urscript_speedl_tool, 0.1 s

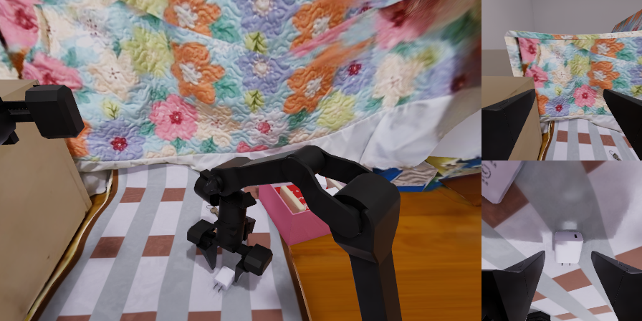R -35 532 356, -11 97 -21, 87 -1 -50, 59. L -303 124 359, -12 -4 99, 99 1 12, 86. Camera 569, 0 55 84, 100 0 0

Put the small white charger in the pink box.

speedl(in_tool([0.004, 0.008, 0.035, 0.00, 0.00, 0.00]), a=5) # right
rq_move(80) # right
speedl(in_tool([0.000, 0.000, 0.000, 0.00, 0.00, 0.00]), a=5) # left
rq_move(0) # left
